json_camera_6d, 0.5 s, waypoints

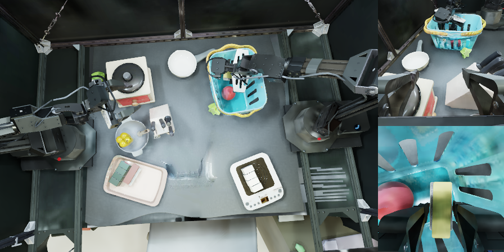R 172 -199 916, -16 -5 99, 9 -100 -4, 32. L -178 -93 742, 83 -30 46, 39 91 -11, 64. Camera 908, -1 -20 -98
{"right": {"position": [0.172, -0.199, 0.916], "rotation": [-0.983, -0.084, -0.161, 0.091, -0.995, -0.037], "gripper": 0.032}, "left": {"position": [-0.178, -0.093, 0.742], "rotation": [0.389, -0.274, -0.880, 0.393, 0.913, -0.110], "gripper": 0.064}}

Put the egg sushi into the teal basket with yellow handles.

{"right": {"position": [0.173, -0.199, 0.915], "rotation": [-0.983, -0.086, -0.162, 0.094, -0.995, -0.044], "gripper": 0.046}, "left": {"position": [-0.178, -0.093, 0.742], "rotation": [0.388, -0.273, -0.880, 0.392, 0.913, -0.110], "gripper": 0.064}}
